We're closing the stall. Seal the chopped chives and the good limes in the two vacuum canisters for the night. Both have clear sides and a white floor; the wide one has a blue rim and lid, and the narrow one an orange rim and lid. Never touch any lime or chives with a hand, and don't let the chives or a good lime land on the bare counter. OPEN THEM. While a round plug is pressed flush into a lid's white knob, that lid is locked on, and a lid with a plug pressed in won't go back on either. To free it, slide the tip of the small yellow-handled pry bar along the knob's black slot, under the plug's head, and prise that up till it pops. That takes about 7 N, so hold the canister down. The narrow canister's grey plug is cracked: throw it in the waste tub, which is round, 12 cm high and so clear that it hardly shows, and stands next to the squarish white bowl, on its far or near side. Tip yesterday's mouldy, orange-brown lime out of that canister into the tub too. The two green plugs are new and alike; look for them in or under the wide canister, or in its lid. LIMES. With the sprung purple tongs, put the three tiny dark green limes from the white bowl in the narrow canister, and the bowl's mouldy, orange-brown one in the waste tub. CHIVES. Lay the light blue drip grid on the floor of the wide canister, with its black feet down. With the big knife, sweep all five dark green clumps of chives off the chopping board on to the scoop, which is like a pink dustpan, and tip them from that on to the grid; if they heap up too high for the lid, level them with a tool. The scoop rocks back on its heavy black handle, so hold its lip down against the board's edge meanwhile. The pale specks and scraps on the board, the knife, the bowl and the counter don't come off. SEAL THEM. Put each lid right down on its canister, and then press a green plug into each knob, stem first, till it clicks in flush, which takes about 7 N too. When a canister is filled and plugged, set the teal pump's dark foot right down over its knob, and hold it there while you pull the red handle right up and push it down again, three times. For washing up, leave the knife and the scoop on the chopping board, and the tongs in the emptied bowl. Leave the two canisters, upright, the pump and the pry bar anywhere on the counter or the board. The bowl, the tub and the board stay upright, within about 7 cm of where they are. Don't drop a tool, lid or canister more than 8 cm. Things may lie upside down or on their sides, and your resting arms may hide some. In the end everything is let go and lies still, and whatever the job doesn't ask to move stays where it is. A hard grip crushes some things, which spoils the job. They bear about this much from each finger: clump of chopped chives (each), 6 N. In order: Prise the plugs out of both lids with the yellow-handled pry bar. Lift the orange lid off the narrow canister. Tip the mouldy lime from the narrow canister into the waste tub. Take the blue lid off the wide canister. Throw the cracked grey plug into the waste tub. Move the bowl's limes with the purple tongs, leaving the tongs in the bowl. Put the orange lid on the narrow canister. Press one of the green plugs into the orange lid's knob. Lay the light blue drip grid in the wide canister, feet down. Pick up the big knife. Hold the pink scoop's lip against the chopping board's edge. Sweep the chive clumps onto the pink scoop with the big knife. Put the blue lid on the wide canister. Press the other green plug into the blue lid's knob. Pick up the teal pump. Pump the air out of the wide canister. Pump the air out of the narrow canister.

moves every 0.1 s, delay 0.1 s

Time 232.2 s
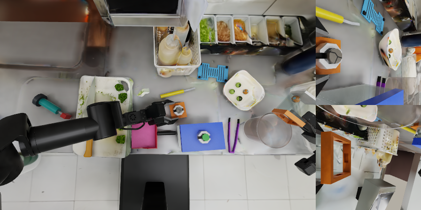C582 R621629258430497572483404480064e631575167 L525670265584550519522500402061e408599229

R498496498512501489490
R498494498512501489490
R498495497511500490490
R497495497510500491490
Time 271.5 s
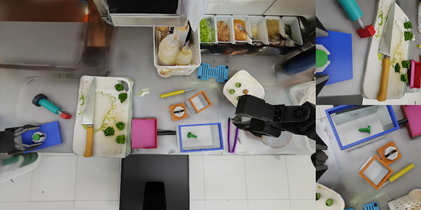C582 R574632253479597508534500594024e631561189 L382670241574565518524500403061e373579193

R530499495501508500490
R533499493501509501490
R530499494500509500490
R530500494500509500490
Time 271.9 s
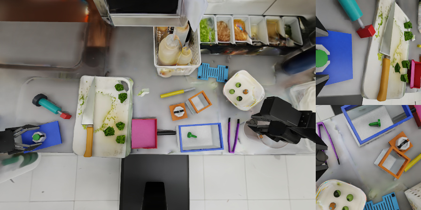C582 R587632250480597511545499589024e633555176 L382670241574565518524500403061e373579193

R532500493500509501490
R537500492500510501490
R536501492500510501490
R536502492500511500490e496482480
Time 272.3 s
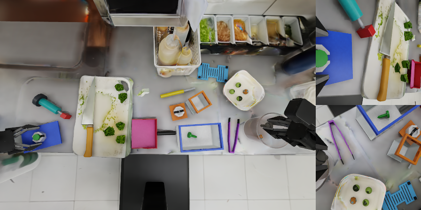C582 R600632247480597514556500583024e632550167 L382670241574565518524500403061e373579193

R535503492500510500490e495482483
R531506493500509500490
R526509494500509501490
R516520496500508501490
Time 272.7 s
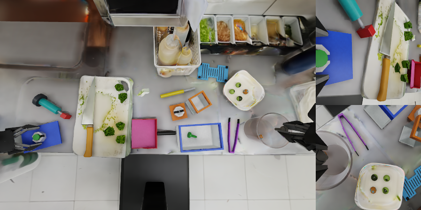C582 R613634244481597517567500574024e631545161 L382670241574565518524500403061e373579193

R509528498500506500490
R501521498
R499518499
R499518501
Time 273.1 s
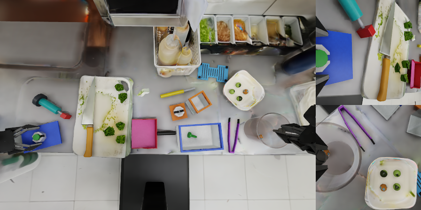C582 R616643243483597518572500570024e631547162 L382670241574565518524500403061e373579193

R499518500
R500510501
R500508501
R500508502
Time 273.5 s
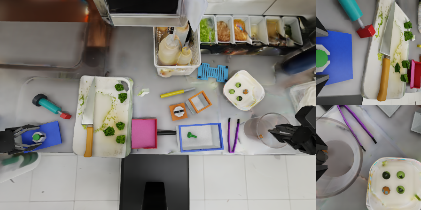C582 R616648242482597518572500570024e632548164 L382670241574565518524500403061e373579193

R499509501
R499508501
R500507501
R500507501
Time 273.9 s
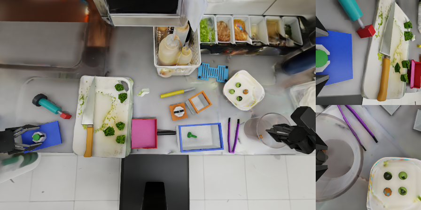C582 R616652242482597518572500570024e632550165 L382670241574565518524500403061e373579193

R500507502
R499504502
R499501502501501500519
R500500501501501500519
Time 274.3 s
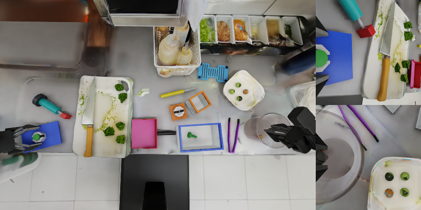C582 R616654243482597518572500569026e632550166 L382670241574565518524500403061e373579193

R499499501500500501514
R499499502
R500499503
R500499502
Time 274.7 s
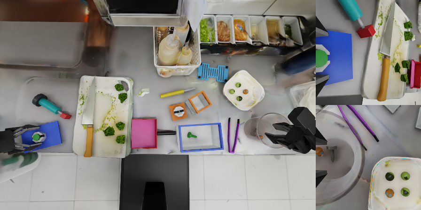C582 R616654242482597518572501569041e632550166 L382670241574565518524500403061e373579193

R500499502
hold
hold
hold
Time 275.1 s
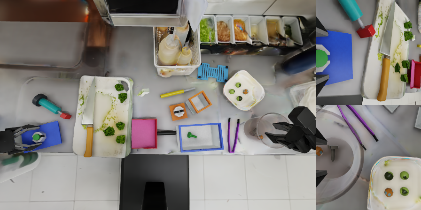C582 R616654243482597519572500569041e632550166 L382670241574565518524500403061e373579193

hold
R500494500 L497498499
R500488500 L493495498
R500485500 L491493498
R500490500 L494496498
R500490500 L494496498
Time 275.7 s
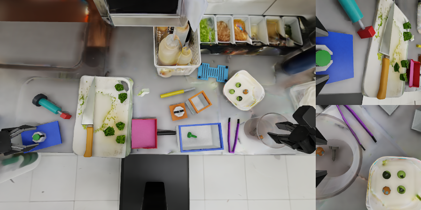C582 R616650243482597519572500569041e632549164 L380668240574565518524499403061e373579192

R500488499 L493494498
R500485500 L491494497
R500490499 L494496498
R498493498501501500500 L500494499
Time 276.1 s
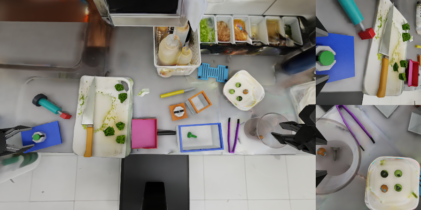C582 R616645243482597519572500569041e632548162 L377666240574565518524500403061e372578191

R496495496502502500500 L503489501501500499500
R496494495502503500500 L503484505
R495494494501503501500 L504485504
R496495495501502501500 L504485505
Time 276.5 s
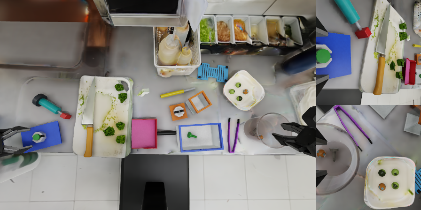C582 R615643242482596522574498567041e631546160 L378662239575564518524499403061e371574189

R495497494502503501500 L506486507
R493499493503504501500 L509487507501500498500
R492500492503504501500 L510487507
R492501492503504501500 L510489505
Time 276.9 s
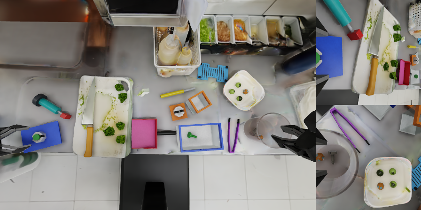C582 R612641240482595526577497564041e630544156 L381658240575563518524499403061e369569185

R492501492503504502500 L510488506
R492500491502505502500 L510487506502500499500
R493500492502505501500 L509488506
R494500493502503501500 L509490505501500499500
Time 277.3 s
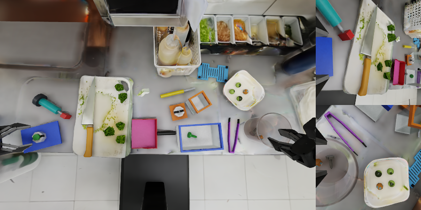C582 R609641238483593532581495558041e628543152 L385653242576563518523500403061e368566180

R494501493502503501500e496493493 L510489506
R494501493502504501500e496493494 L511489505501500499500
R494502491502503501500 L511489505
R494502492502503501500 L511490505501501499500
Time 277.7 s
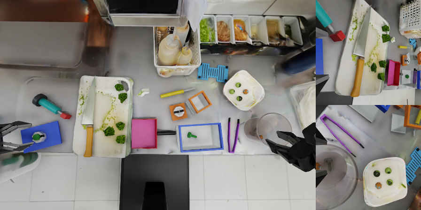C582 R607641236483591537584494554041e627541149 L390650243577562518523500403061e368564177

R494502492501503501500 L511489506
R493501493502503502500 L511490505500500499500
R494500494502503501500 L510490504501500498500
R493501492502504501500 L511492504
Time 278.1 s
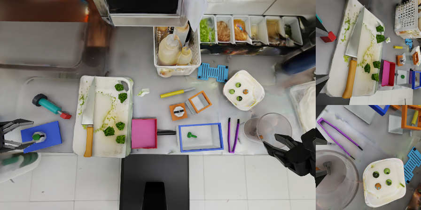C582 R605641234484590541586493550041e625540145 L394646245578560518523500403061e368563174

R491500492503505502500 L512493505
R491501490503506502500 L513493505
R491501490503506502500 L513493505501501499500
R490501490503505502500 L512494505
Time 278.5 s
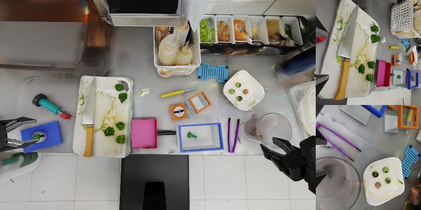C582 R602641232486587546590492544041e623539141 L399643247578559518522500403061e368562173

R491501491503504502505 L513497506
R492501492503504502505 L514498506500500499500
R493501492503505501500 L514499505
R493502492502504501500 L514499505501501498500
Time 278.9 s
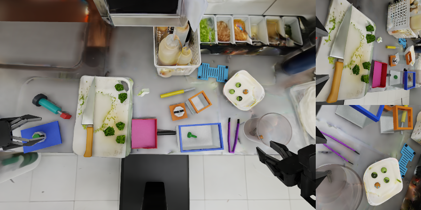C582 R599641229487585552592491537045e621539137 L404642249579559518522500403061e368562173

R492502492502504502500e496495497 L515499505
R494501495502503501500e497495498 L512500504
R495504492501503501500 L512500504
R496503494501503501500 L513500505
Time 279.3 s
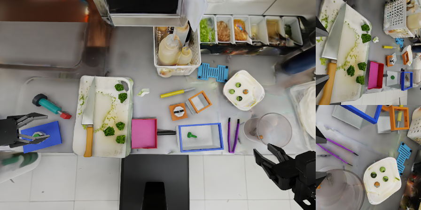C582 R596641227489582556594491532045e620538136 L409642250580557518522500402061e368562174

R496504494501503501500 L515500506500501499500
R496503496502503501500 L515500506
R495504495502504502500 L515499506501500498500
R495503495502504501500 L515499505
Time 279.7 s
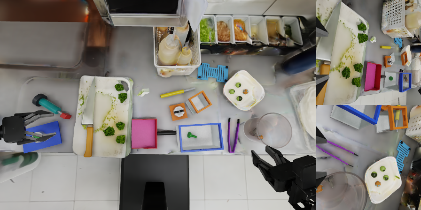C582 R595643226490580559596491528045e619538134 L414642252581556518521500402061e368562175

R495503495502503501500 L515500504
R496503496502502501500e501498502 L513500503
R497505496502503501500e502499503 L513499505500501499500
R496508493501504501500 L514500505
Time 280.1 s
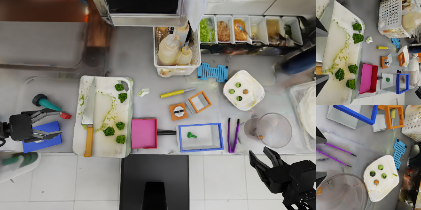C582 R593643225492578563597491524045e619539134 L420642254581555518521500402061e368563177

R496508493501504502500 L515500506501501499500
R496507495502504502500 L515499505
R497507496503505501500 L515500505500501499500
R495507495502504502500 L515499505
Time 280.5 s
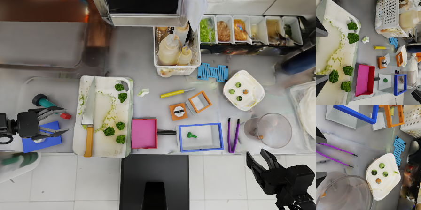C582 R592646223495575566598491518045e620541134 L425642256582554517521500402061e368563179

R496507495502503502500 L513499505
R497510496503505501500 L507499503
R496513495504507502500e508514509 L503500501
R494514495504506503500e509517511 L501500501
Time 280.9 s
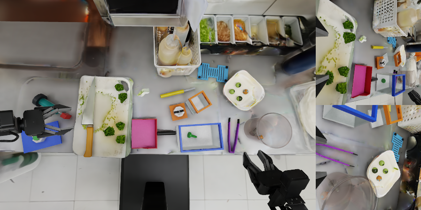C582 R591648223498571570599492510045e621545134 L429642257582554517520500402061e368564180

R494516493503506503500
R495512495503505502500
R496511496502504501500
R497510497503504501500
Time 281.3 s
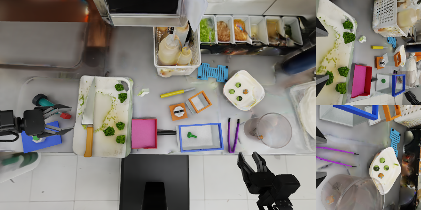C582 R589653221502567574600494502045e624551137 L429642257582554517520500402061e368564181

R496510497503504502500
R497510497502504502500
R497509498502503501500
R498508498502503501500
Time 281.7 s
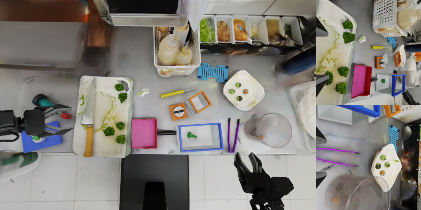C582 R588657220505564577600496496045e625557139 L429642257582554517520500402061e368564181

R498506498502503501500
R498505498502502501500e503509507
R498506498501502501505e503509507
R498506498501502501500
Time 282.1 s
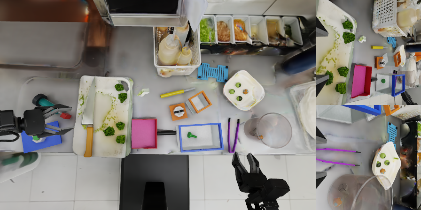C582 R588659220508562578600497492046e625562141 L429642257582554517520500402061e368564181

R498505499
R499505498501502500500
R499505498502503500500
R499505499502503501500
